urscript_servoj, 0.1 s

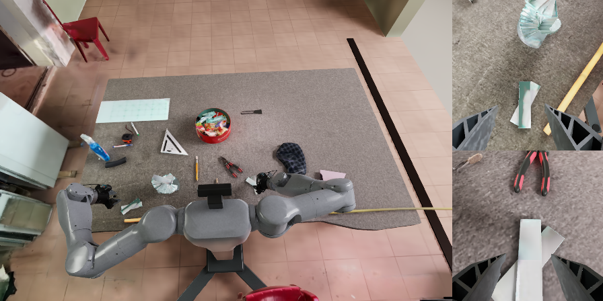R joints -17 -14 -38 -110 58 7 2, 308 -212 42, 36 45 -82, 78 -63 0, 49. L joints 161 -28 -153 -87 -18 4 -76, 213 534 181, 28 -32 -90, -77 -63 -1, 50. Camera -194 -40 1360, 49 0 -87, -5 -100 -2
servoj([-0.2926, -0.2451, -0.6677, -1.9134, 1.0208, 0.1156, 0.0290]) # right
rq_move(102) # right
servoj([2.8058, -0.4944, -2.6654, -1.5099, -0.3195, 0.0764, -1.3215]) # left
rq_move(101) # left

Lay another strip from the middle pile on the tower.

servoj([-0.2968, -0.2472, -0.6699, -1.9090, 1.0222, 0.1129, 0.0262]) # right
rq_move(101) # right
